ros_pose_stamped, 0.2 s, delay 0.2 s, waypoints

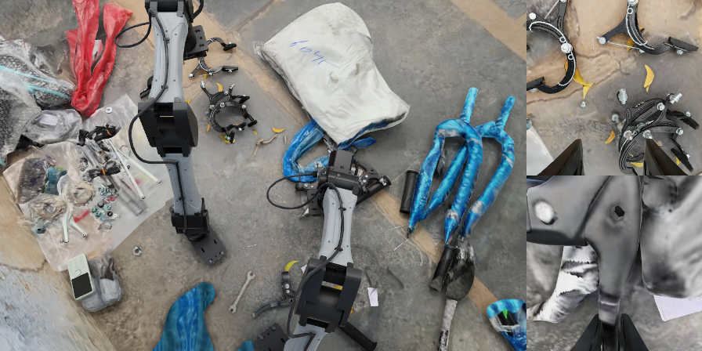R 316 52 41, -1 -1 -100, 84 -54 0, 12. L 244 564 202, 5 15 -99, 94 -35 0, 39. Camera 67 -7 1068, 16 22 -96, 81 -59 0
right_pose: {position: {x: 0.3160, y: 0.0525, z: 0.0411}, orientation: {x: 0.879, y: 0.477, z: -0.007, w: 0.003}}
right_gripper: {position: 0.0121}
left_pose: {position: {x: 0.2444, y: 0.5640, z: 0.2017}, orientation: {x: -0.818, y: -0.570, z: -0.062, w: 0.046}}
left_gripper: {position: 0.0394}

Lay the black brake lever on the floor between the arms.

right_pose: {position: {x: 0.3126, y: 0.0529, z: 0.0649}, orientation: {x: 0.877, y: 0.481, z: -0.008, w: 0.001}}
right_gripper: {position: 0.0000}
left_pose: {position: {x: 0.2452, y: 0.5647, z: 0.2015}, orientation: {x: -0.816, y: -0.572, z: -0.063, w: 0.044}}
left_gripper: {position: 0.0396}
